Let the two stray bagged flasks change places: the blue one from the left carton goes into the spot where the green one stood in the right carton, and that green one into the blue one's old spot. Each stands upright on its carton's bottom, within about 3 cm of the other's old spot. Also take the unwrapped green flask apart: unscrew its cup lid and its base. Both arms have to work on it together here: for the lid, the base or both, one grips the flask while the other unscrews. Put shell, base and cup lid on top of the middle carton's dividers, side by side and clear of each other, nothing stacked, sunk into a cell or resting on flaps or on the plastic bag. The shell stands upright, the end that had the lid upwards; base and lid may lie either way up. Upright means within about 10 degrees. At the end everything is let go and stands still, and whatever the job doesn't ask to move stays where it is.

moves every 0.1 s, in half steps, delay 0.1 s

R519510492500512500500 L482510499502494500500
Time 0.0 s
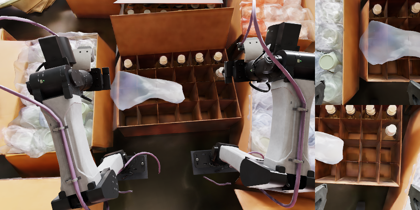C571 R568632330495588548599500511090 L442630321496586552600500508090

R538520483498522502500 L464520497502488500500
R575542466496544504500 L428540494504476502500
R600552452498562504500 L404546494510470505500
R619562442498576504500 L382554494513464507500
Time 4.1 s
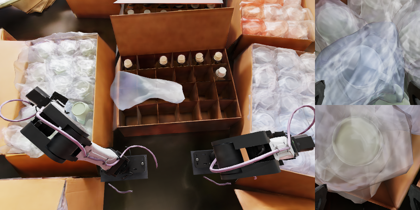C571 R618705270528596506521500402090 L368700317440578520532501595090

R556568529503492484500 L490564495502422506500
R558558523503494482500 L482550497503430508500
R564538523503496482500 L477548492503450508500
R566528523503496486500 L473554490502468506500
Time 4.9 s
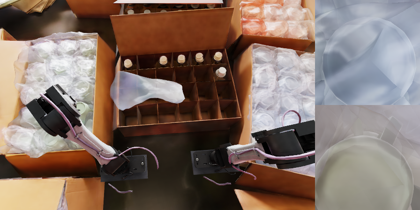C571 R629719274531595508523500403090 L362719316436576497497501600090

R525492510501500492500 L455496506
R521494508500500494500 L480500504
R515494507 L502504504496504500500
R512494505 L508504505496504498500
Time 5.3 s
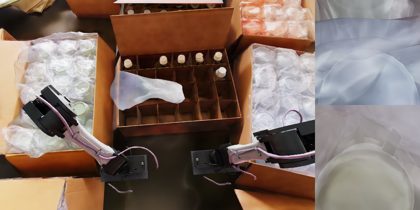C571 R630719275533594508524500403090 L356718317433575498495499600090

R512494505500500494460 L508504505496504498460
R512494505500500494460 L510504503496504498460
R510496505500500496460 L510504503494504498460
R512494505500500496460 L510506501494504498460
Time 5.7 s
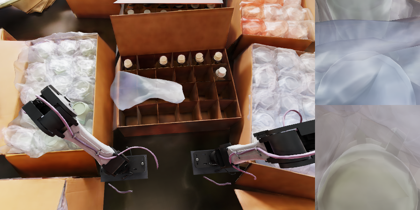C571 R630719275533594508524500403084 L356718317433574498495499600083

R512494505500500496460 L510506501494504498460
R512494505 L508506501494504498490
R512494505 L508506501494504498490
R512494505 L508506501494504498490
R512494505 L508506501494504498490
R512494505 L510506501494504498490
R512494505 L508506499494504498490
R509494507 L508506499494502498490
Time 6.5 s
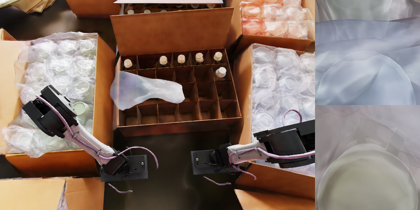C571 R630719275533594507524499403084 L356718317433574498495499600083

R509494507 L508506499494502498490
R510494505 L506504498494502498490
R510494503 L508506499494502498490
R512494503 L508506499494502498490
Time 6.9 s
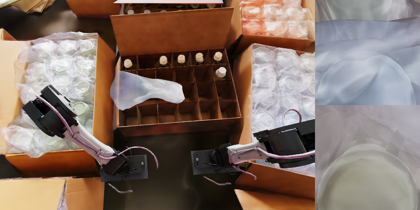C571 R630718275533594507524499403084 L356718317433574498496499600083

R512494503 L506506498494502498490
R510496503 L508506499494502498490
R510494503 L506504498494502498490
R510496503 L506506498494502498490
R510496503 L508504499494502498490
R510496503 L508506499494502498490
R510494503 L506504498494502498490
R510496503 L506504498494502498490
R510496503 L506504498494502498490
R510494503 L508506499494502498490
R510496503 L508504499494502498490
R510496503 L506506498496502498490
R510496503 L506506497
R510494503 L506506497
R492478499500500506490 L515486491491502493490
R472464494497500514490 L521468484487502489490
R468424493497500516490 L524424482487502487490
R466394493497500514490 L524378480487502489490
R474374494499500512490 L515334485491502493490
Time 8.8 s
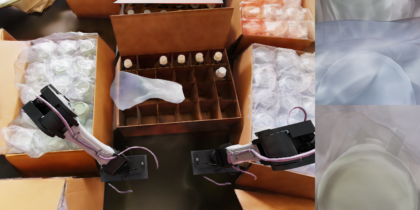C571 R629709275531595507524499403084 L359715314438578494496505600083

R474372494499500512490 L504306494
R470376494497500514490 L500294500
R464380493497500516490 L498294500
R463380491497500516490 L502298498500500502490
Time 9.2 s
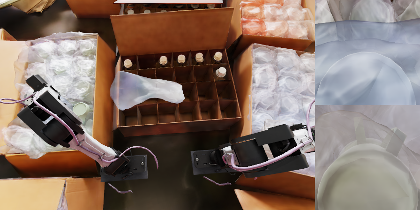C571 R632687275533594507524499403084 L359691315440580492497507600083

R465376491497500514490 L504300494
R466374493499500512490 L507298491
R466372493499500510490 L511294487
R467370491499502510490 L515292487
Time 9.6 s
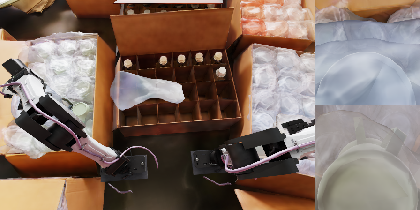C571 R633663275533594507524499403084 L358664316441580492497508600083

R467370491499502510490 L517290487503502506490
R472380500499500508490 L527308494505508506490
R475394508499500508490 L536338501503512506490
R468428548499492508490 L563384517502524504490
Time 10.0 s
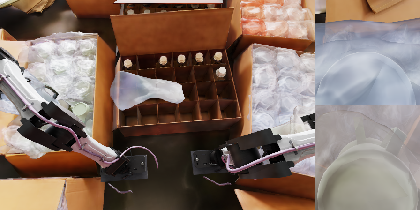C571 R633643276536593508524499403084 L358635317435576497498502600083

R461450581500484506490 L582408531502532502490
R448476620500472506490 L619432542506544502490
R444488640502466506490 L645422544513552509490
R440496642500464504490 L670418536517558511490
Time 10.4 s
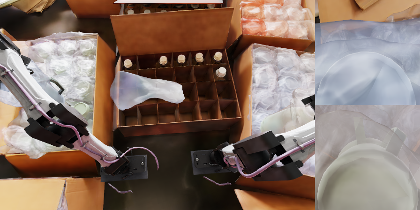C571 R627637295534593514542499409084 L373633324440580505518507598083

R437498637500464502490 L678414533521560514490
R432498619500468500490 L672422536523560514490
R431498605500468498490 L665440540521558510490
R426498590502470496490 L661452539519560508490
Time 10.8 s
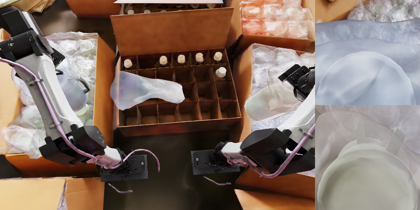C571 R615638318527594521563500422084 L403627330446580526550506586083

R423498584502470496490 L661458539520560506490
R417498581504470496490 L668456534520564504490
R413500579504468496490 L672452532522568504490
R418506574506470495490 L676452528524572502490
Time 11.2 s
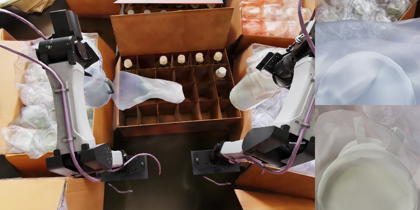C571 R597640334521594527580499440083 L436627336461580545581506559083

R424510570508474495490 L677456525524572500490
R447520558508482495490 L677458521524574496490
R466536545506488497490 L677460519525574494490
R488558527502496496490 L680462509523574492490
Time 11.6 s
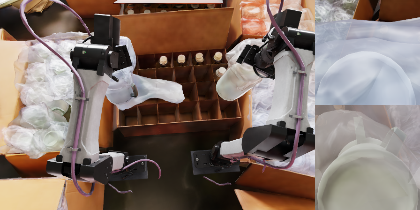C571 R587642342518593533587501450083 L461628339480581556596505527083

R499570514 L683462501523574492490
R502570502500502498490 L675464492523570490490
R503560492498502498490 L665470489521566488490
R504528494 L654476485519560488490
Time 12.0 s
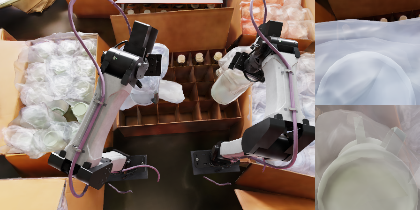C571 R586657342516595527587499451083 L492630335507580559599503484083

R504502498508502497490 L650478484519558486490
R506486502510502495490 L652484480517556485490
R504484500508502495490 L655486475517556485490
R504486494506502497490 L659486469515558483490
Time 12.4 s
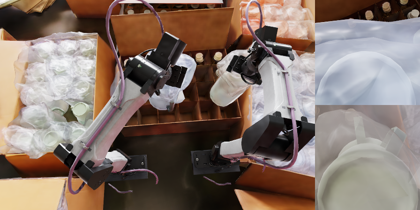C571 R586658343517594528587499451083 L512634330522580555591503459083

R503486490 L660486463516558481490
R503486490 L660484461514558481490
R503486490 L662484457514558479490
R503486490 L656484461514554479490
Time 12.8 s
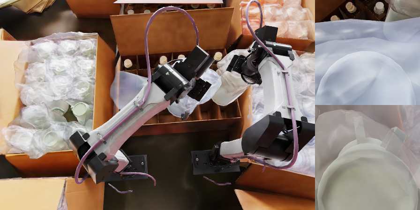C571 R586658343517594528587499451083 L534640322537581545575502434083

R503486490 L649476464514550475490
R503486490 L622468480516538471490
R503490492 L601464492517528469490
R502496494 L574472504517516469490
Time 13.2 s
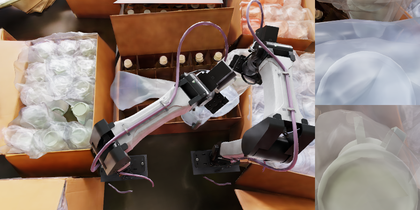C571 R586656342518594530587499451083 L551648315546582535559501419083

R502502496 L556492507516510471490
R502504498 L532518505510506479490
R502504498 L520526498505506484490
R502504498 L522490500507506483490
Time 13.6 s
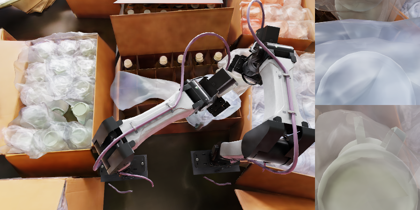C571 R586656342518593531587499451083 L552659315546582533558501418083

R502504498 L530460506512504477490
R502504498 L535442511514504473490
L533442509512504475490
L530446504510504477490
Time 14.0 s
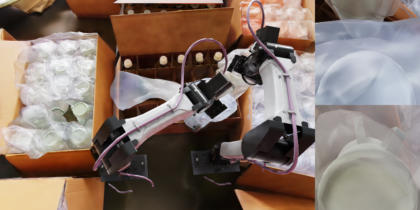C571 R586656342518594530587499451083 L552660315547582534558501418083

L526448504510504479490
L526448504510504479490
L526448504510504479490
L526448504510504479490
L526448502510504479490
L524450504510504481490
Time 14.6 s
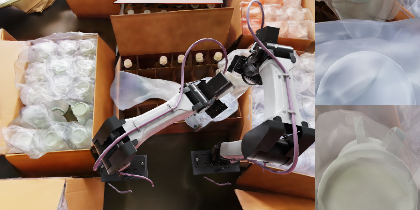C571 R586656341518594530587499450083 L553659315548581535557501418083

L518454501507504483490
L514458501507502485490
L512458501505502486490
L510460501507502487490
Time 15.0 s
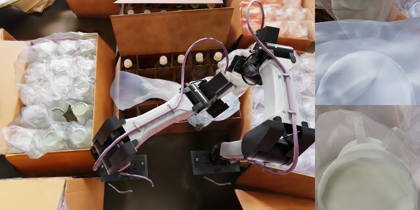C571 R586656342518594530587499450083 L554659316550579535557501418083

L510460501507502487490
L510460501507502487490
L510460501507502487490
L510460501505502486490
L510460501505502488490
L508462501505502488490
L508464501505502488490
L506464500505502488490
